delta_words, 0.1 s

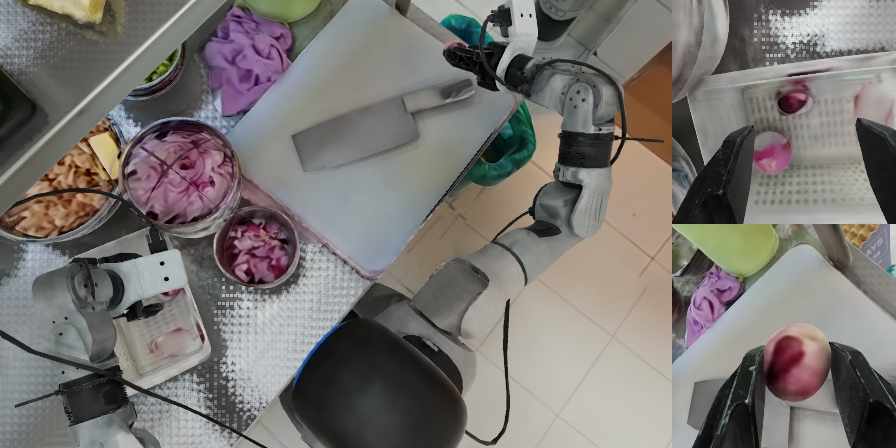R 180 724 428, -60 54 60, 79 52 32, 32. L -255 747 86, 17 97 16, 30 10 -95, 53. Camera 870, 0 97 22, 100 0 0

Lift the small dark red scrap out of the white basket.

R right 68 down 19 away 20 tipnear 7 cw 16 tipright 6 close 32 L left 26 down 56 near 2 tipnear 6 ccw 3 open 1
